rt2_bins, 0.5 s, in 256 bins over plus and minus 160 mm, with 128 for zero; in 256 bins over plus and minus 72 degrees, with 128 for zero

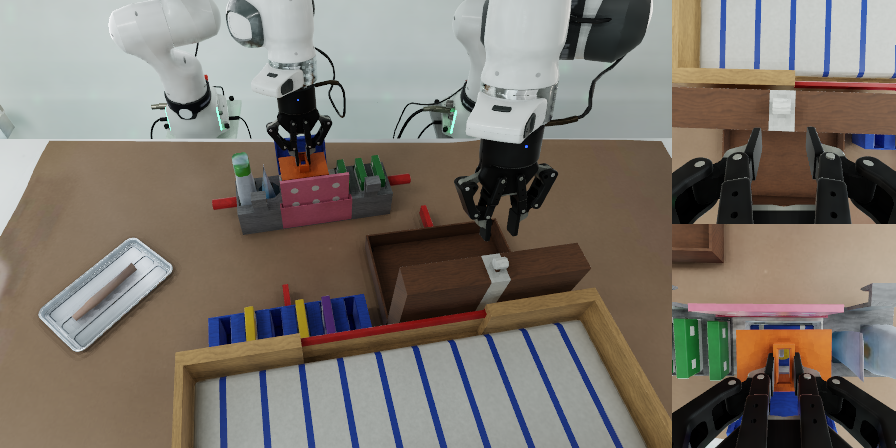R 348 -77 152, 26 5 -96, 18 -98 0, 20. L 656 227 314, 34 8 -94, 18 -98 -1, 40. Camera 1060 -13 860, -60 1 -80, 1 100 0

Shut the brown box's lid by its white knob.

0 128 128 111 128 128 128 255 130 130 129 127 128 128 140
